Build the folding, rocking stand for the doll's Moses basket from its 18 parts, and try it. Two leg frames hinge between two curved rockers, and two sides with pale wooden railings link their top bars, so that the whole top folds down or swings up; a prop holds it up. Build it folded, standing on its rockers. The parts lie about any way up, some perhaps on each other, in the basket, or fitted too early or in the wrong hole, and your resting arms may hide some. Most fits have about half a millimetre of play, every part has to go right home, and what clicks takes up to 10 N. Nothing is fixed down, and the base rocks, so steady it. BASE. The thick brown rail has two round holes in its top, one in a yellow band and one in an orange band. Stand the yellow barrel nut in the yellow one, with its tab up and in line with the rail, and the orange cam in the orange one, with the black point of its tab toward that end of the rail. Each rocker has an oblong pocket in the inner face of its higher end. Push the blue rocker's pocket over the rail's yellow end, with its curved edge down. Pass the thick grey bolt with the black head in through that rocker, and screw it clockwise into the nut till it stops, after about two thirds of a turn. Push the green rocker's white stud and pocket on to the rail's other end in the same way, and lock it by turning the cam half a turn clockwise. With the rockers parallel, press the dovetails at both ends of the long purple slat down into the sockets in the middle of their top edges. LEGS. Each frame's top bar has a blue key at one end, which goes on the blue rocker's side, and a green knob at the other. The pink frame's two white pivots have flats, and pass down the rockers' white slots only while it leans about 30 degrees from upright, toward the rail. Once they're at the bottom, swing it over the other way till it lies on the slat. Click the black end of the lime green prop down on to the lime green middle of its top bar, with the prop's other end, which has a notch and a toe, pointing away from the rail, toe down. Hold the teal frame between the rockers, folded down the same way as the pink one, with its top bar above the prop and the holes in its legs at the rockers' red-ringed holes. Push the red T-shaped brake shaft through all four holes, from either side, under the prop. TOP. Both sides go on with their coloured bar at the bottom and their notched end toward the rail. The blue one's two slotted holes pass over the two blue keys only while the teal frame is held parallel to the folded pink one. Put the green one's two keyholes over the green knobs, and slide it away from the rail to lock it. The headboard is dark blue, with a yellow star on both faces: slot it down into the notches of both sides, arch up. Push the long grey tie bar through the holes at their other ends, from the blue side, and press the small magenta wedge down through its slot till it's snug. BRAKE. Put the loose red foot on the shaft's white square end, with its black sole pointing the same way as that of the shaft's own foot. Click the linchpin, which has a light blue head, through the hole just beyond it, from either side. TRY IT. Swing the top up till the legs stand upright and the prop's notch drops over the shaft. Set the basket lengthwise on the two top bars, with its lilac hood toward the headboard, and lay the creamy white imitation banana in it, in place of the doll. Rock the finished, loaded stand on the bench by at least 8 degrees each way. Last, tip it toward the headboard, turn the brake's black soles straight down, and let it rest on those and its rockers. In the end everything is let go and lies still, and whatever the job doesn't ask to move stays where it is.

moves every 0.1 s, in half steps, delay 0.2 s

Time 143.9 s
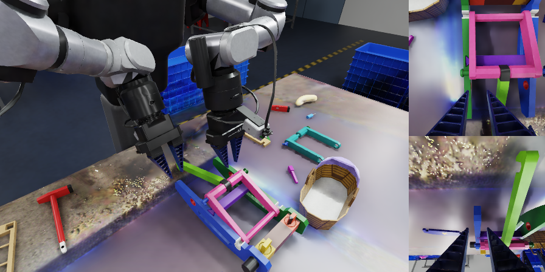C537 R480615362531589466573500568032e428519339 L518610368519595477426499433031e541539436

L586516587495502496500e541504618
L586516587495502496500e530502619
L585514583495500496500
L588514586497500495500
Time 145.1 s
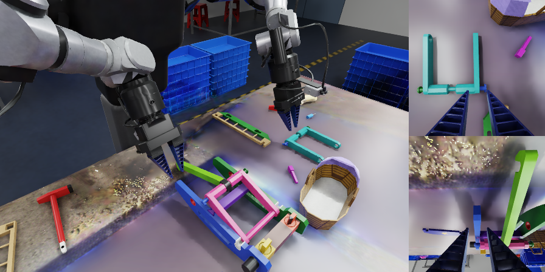C537 R480615362531589466573500568032e428519339 L577618420530588464424499435031e550522499

L576514574
L558510559500496497500
L530504527e494502511
L510504513e495506509
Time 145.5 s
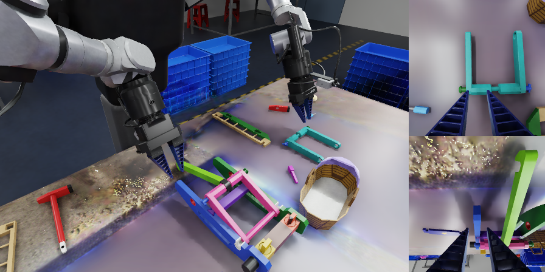C537 R480615362531589466573500568032e428519339 L591621433532587462425500434031e548517505

hold
L497502500
hold
hold
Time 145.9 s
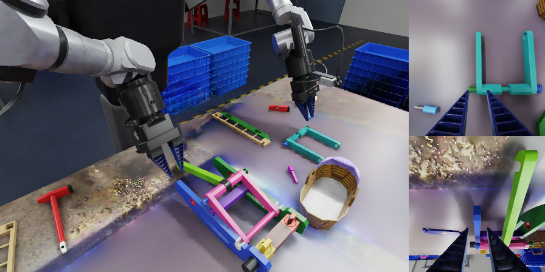C537 R480615362531589466573500568032e428519339 L594621436533587463425500434031e547517506

hold
L506520489
L512540482
L518546478498500499500
L521544481
L519540482
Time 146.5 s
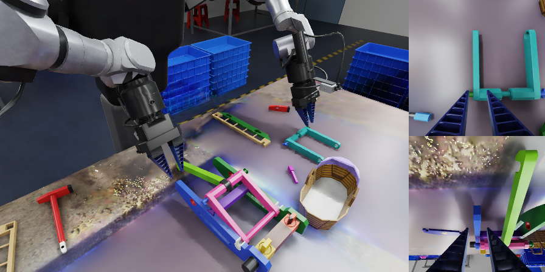C537 R480615362531589466573500568032e428519339 L595628433533587462425499434031e549524504

L520534485
L515520491
L509510495
L507504498500500500469
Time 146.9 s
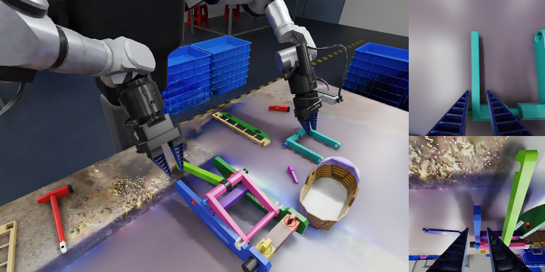C537 R480615362531589466573500568032e428519339 L598635430533586462425499434031e549532501

L503502500500500500469
L503498500500500500482
L501498498500500500489
L503498500500500500489
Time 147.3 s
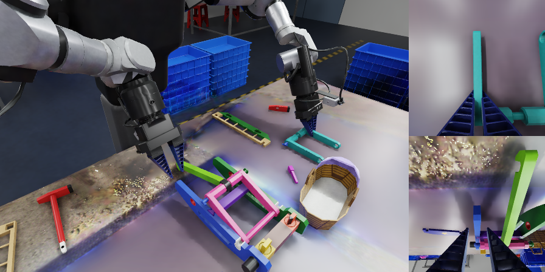C537 R480615362531589466573500568032e428519339 L598635430533587462425499434012e550533500

L503498500498500499489
hold
hold
hold
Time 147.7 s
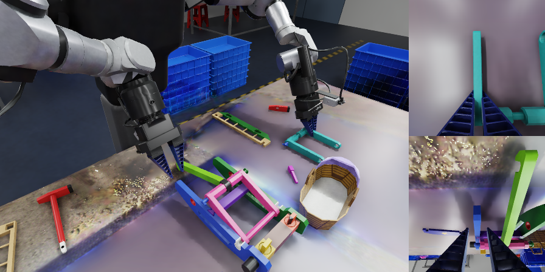C537 R480615362531589466573500568032e428519339 L598635429533586462425499434012e550533500

hold
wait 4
R490502500503516493540 L500478500
R480504499508530486540 L501456498
R487508494515542481540 L501468498
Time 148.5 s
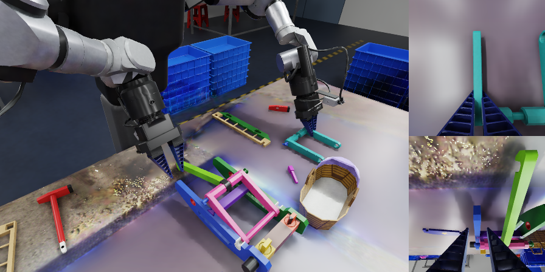C537 R480615362532588466575498566039e428520339 L598634430533586462425499434012e550532500

R503506484516552477531e463560491 L499488494
R508506478516556474519e462564493
R502508481518556474508
R495508481518554474500
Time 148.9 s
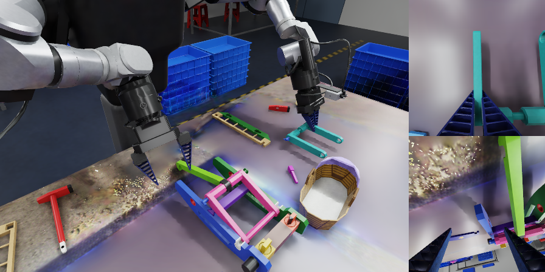C537 R479616360534587464591481538091e423528338 L598630430533586461425499434012e550529501

R489506481518554474500
R483508479518554474500
R485506477520554472500
R481508472520554472500
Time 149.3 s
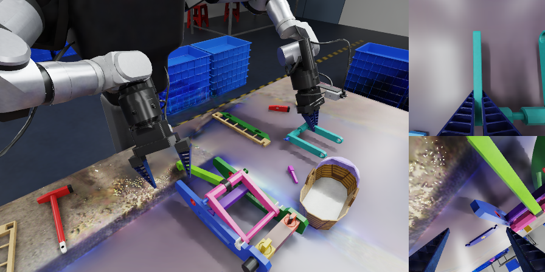C537 R478617356536585462591460496096e417537338 L598630430533586462425499434012e550529501

R482506468518552471500
R473508457520552472500
R467508448520552472500
R450506429520550472500
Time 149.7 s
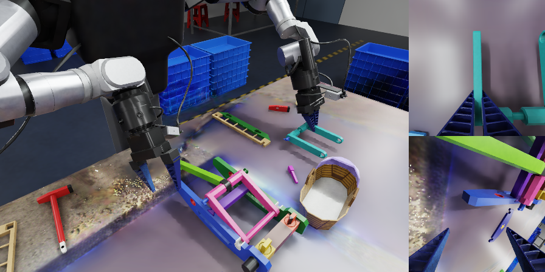C537 R474618349538583459571445456096e406541337 L598630430533586462425499434012e550529501

R432506415520548472500
R409504412515540478500
R399504419511530483500
R385504436510524488500
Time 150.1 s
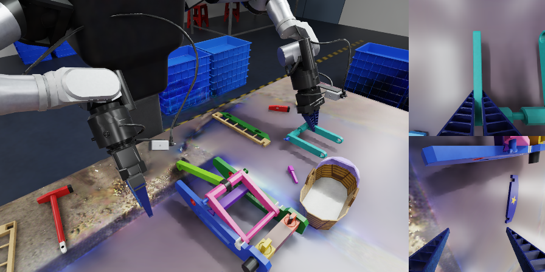C537 R461619332541580457535442426096e383534339 L598630430533586462425499434012e550529501

R378504451509520489500e394428549
R372506474508518491500e411426554
R366506488509518492500
R369508510509514495500
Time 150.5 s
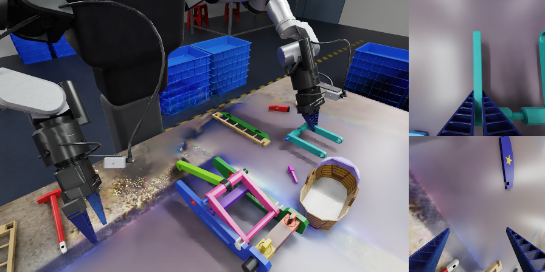C537 R437619321542579455517444419096e363519347 L598630430533586462425499434012e550529501

R370508519507514495500
R384510535507512495500
R393510540508512496500
R403508550509514495500
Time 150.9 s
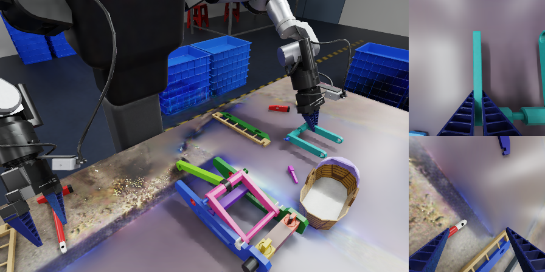C537 R416619323543578454506447416096e355506355 L598630430533586462425499434012e550529501

R405508557508514496500
R406510576511518493500
R409508591513524487500
R420510605518534481500
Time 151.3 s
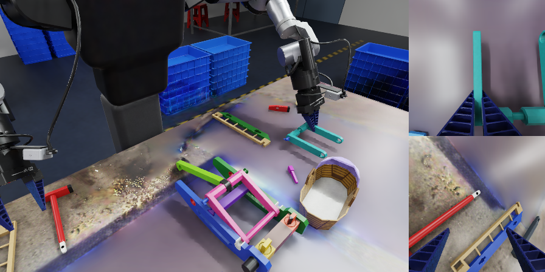C537 R398619333543577454494451413096e353501359 L598630430533586462425499434012e550529501

R437512614522542476500
R462512598525546472500
R480510579527548470500
R511508557525546469500
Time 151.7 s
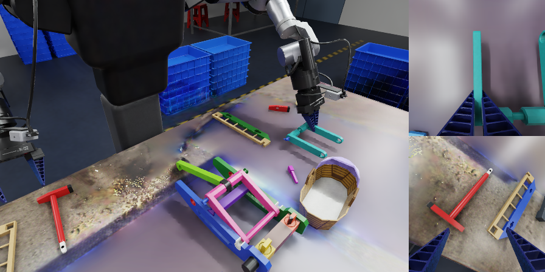C537 R386620352544576452464466413096e351505360 L598630430533586462425499434012e550529501

R528508551525546469500
R533506539525546466500e482532516
R523506532528546466500e482524519
R503504515518534474500
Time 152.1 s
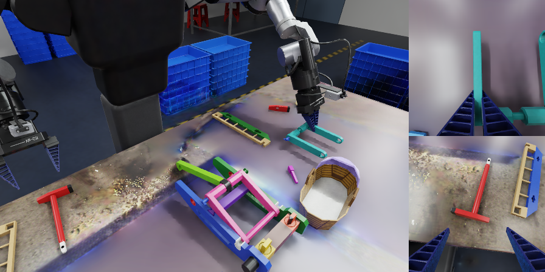C537 R389622364545574450431494428096e348513360 L598630430533586462425499434012e550529501

R487504510512522482500
R485504503506510492500
R492504504
R497502503
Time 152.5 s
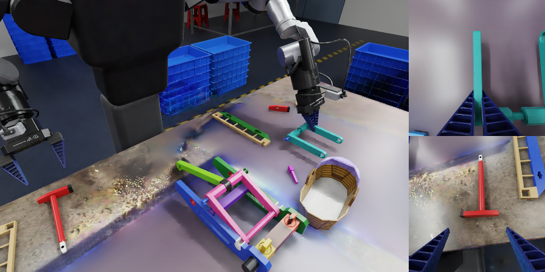C537 R390622366547572449417516446096e346516362 L598630430533586462425499434012e550529501

R496502502
R496502502
R497502503
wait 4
R515524484
R532546464
R538540459
R528530468
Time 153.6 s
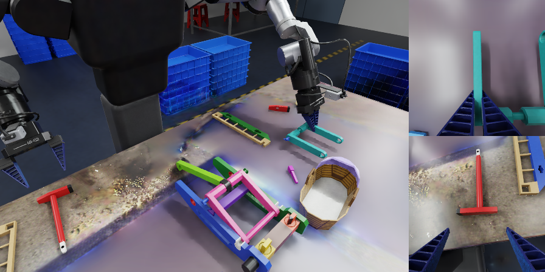C537 R391628364546573450417516447096e346519362 L598630430533586462425499434012e550529501

R515518481
R510508488
R505504494499500502460
R504502495499500502460
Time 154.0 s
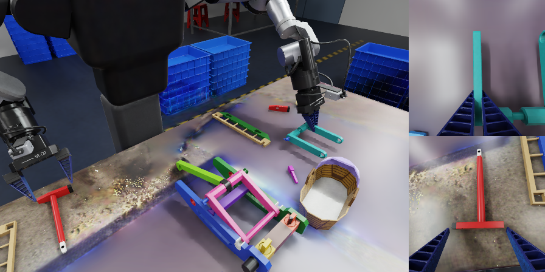C537 R395632361547573449417516446096e346523361 L598630430533586462425499434012e550529501

R505498497500500500460
R504498498501500498460
R504498498501500498460
hold
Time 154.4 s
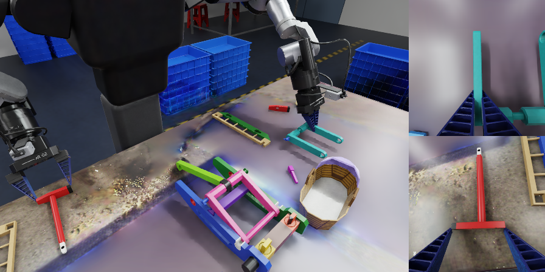C537 R395633360546573449417515446087e347523361 L598630430533586462425499434012e550529501

hold
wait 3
R500478500 L485472493
R499456502 L470444486503500503490
R478442492500504503490 L444424468505502504490
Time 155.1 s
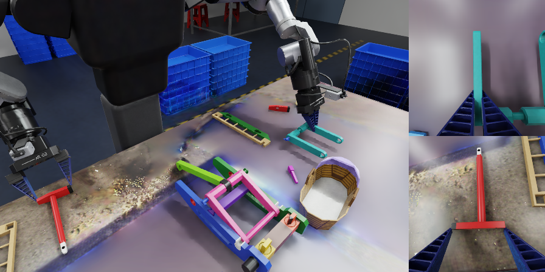C537 R395631359546573449417515446087e347519361 L597629430533587462425499433012e550527501

R456440485502508504490 L418424455505502504490
R420448462504516508490 L400432445505504504490
R393456448504524511490 L397440446506502505490
R382466433503534515490 L394446443505502507490
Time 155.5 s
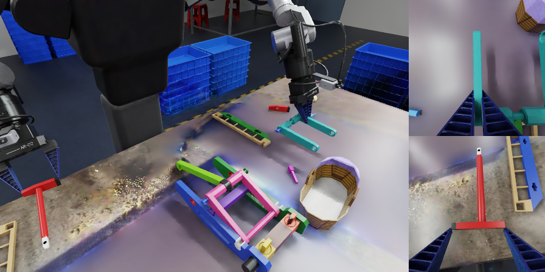C537 R389620356543574448415515450087e350508360 L584616424530589466426499433012e550521501

R381474428505542517490 L391452441505504507490e514542463
R390476422503550515490 L390460442505502507490e516560448
R393478422500558516490 L388466441505502507490
R407478433497560513490 L388470441506502505490
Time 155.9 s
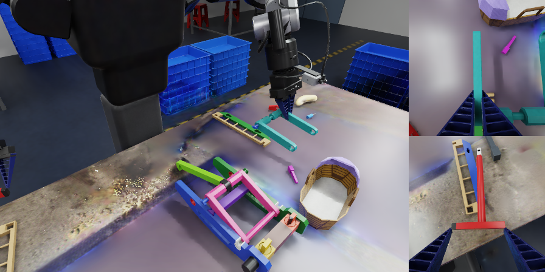C537 R365614343520579442403507477087e356492360 L563606413526592471426499433012e552525494

R420480443496558512490 L388474441506502505490
R434482460494558508490 L384484443505502507490
R444482468493556505490 L386488444507502508490
R451484481492554504490 L386498444508502506490
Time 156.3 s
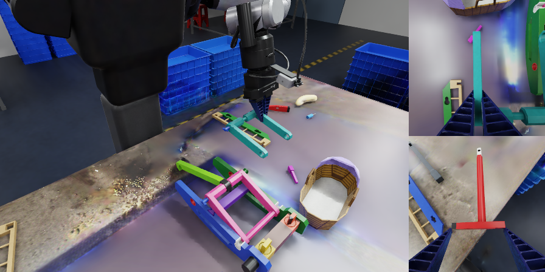C537 R345610331484578440402497522087e360485361 L539601402521595475426499433012e553536475

R454482486489554504490 L390504442508500506490
R462484500489558501490 L392520446508502506490
R465484508487560500490 L396532447508500506490e450504399
R472486513484562500490 L429544464505500504490e466496434
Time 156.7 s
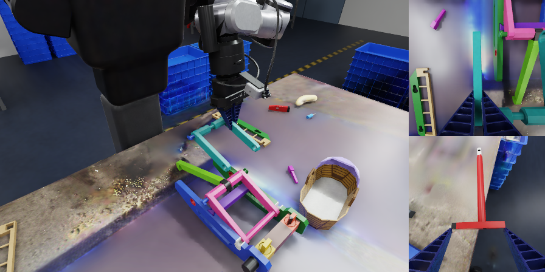C537 R333606329455574450424497565087e362484361 L513602389515597481425499433012e547543449

R477490515486562499490 L463548478
R486494512485562496490 L488532493
R487494507483562496490 L494512498e502478491
R498500509483562496490 Le508464493
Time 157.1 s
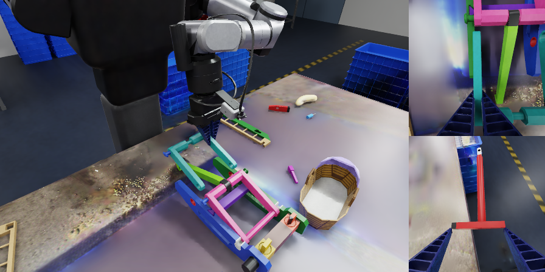C537 R328604333437570467457504590087e362485360 L502609384514598483425499434012e541544438

R507504511483564496490 L508498499
R524510512482564493490 L504500501
R531512512483562492490
R547516512483562492490 Le505472494
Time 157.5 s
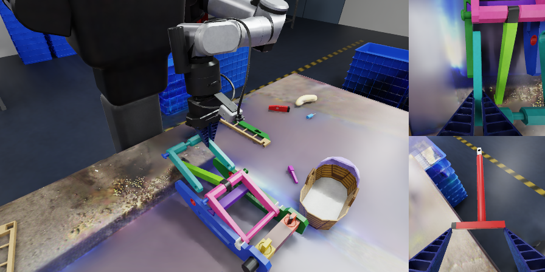C537 R328604337429570491503516599087e360489359 L502610384514598483425499434012e542540437

R554516513483562492490 Le505466494
R571520511486562489490 L506498499
R578522509486564489490
R593524503487564487490
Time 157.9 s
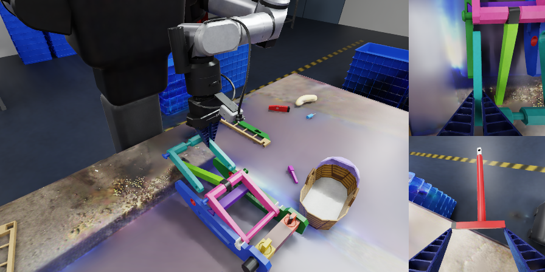C537 R340608341437575518553525581087e358497356 L502610384514598483425499434012e542537437

R601524502490564487490
R613524493491564485490 Le502476494
R621522490493562484490 Le502476494
R630520481494562482490
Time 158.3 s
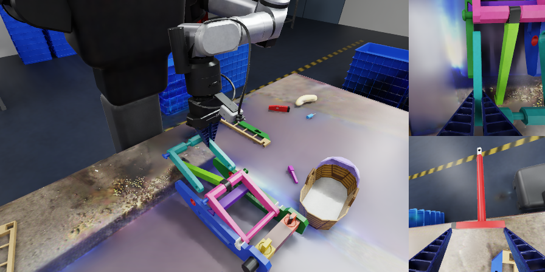C537 R361613343458582538586523545087e357507353 L502610384513598483425499433012e543536436

R634518477497562482490
R633512471497558482490
R633508468499554482490
R635506462502552478490e520564485
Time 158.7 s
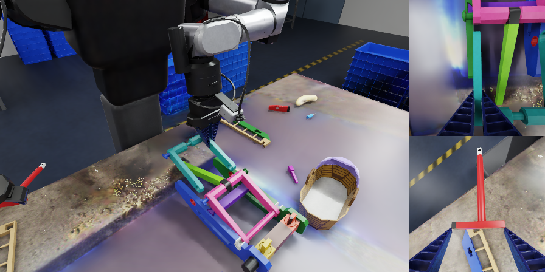C537 R385616340485587547599513507087e358517350 L502610384514598483425499433012e543534436

R633504458503552480490e521562486
R628498456505550478490 Le499486494
R624496454505546478490 Le499486494
R616496452506544479490
